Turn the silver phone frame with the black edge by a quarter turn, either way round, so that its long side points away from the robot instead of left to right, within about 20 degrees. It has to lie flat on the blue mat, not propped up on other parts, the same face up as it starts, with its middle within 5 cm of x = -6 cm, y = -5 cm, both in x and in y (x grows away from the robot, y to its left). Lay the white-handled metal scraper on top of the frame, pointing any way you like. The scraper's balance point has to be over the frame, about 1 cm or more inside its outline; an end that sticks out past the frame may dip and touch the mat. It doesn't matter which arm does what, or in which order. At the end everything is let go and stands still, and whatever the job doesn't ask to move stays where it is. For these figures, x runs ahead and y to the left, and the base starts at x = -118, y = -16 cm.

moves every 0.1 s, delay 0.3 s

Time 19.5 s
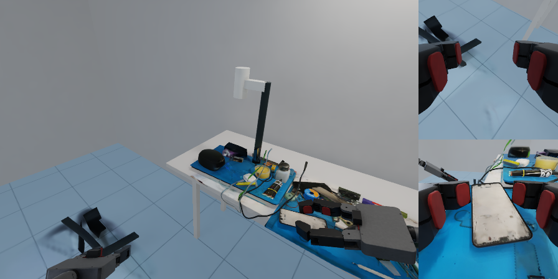C526 R587642384416530546548500588057e671584270 L398712396499566575600500501106e394639244 E500526

R500499500500500500511
R501498500500504500511
R503498500500509500510
R506499499500517500509
R508499499499522499510
R509501498498523499511
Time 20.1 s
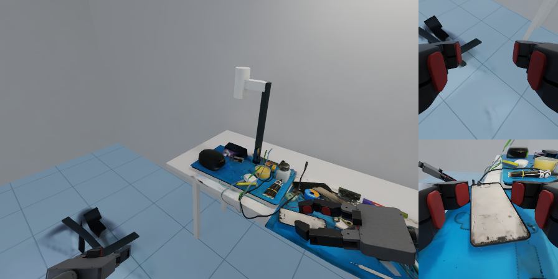C526 R587641384418529549551500586057e673582266 L398712396499566575600500501106e394639244 E500526

R510503500499523500510
R507507497498523501510
R506509495497525501511e447609427
R513507495498528501510e410628427
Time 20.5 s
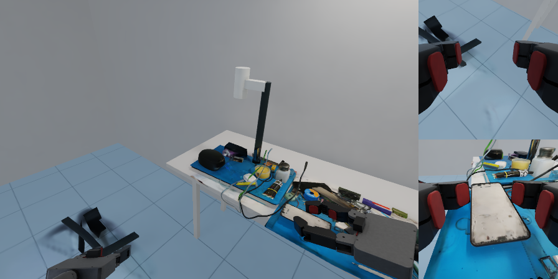C526 R589639385436529571574498567057e677581245 L398712396499566575600500501106e394639244 E500526

R530509499498532500509e386611441
R522508500498529500511e382577468
R508502500499525500511
R503497501500523500509
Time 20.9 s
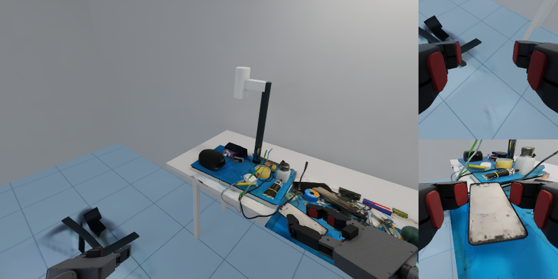C526 R588640384461529587591500541057e656613225 L398712396499566575600500501106e394639244 E500526

R502498501500523501511
R502499501500523501511e398493497
R502499500500523500510e423486504
R503497500501523499510
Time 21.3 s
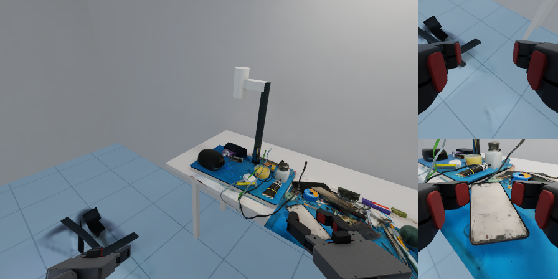C526 R592641384494530595600500506057e609634216 L398712396499566575600500501106e394639244 E500526

R503496500501523499510
R504494501501523498510e499511560
R505493501501523499511e501509577
R505496500501523499511
